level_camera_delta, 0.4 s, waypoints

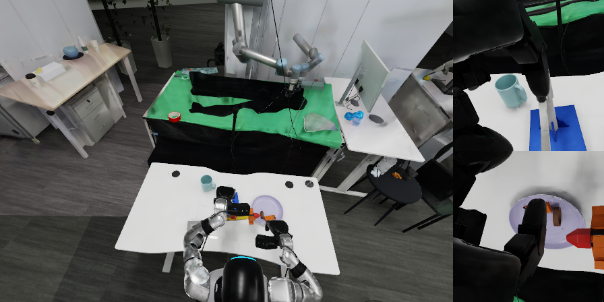R 237 1010 324, -17 98 -6, -26 2 97, 47, tips -11 55 133, -10 112 130, -48 45 62. L 41 912 447, 7 100 3, -42 6 -91, 53, tips 4 -56 133, 3 -117 133, -40 -46 63. Camera 1163, 2 75 66, 100 -2 0

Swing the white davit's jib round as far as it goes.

R500500500500500500506t500501500i500500500 L510503521502504508498t500500500i500500500
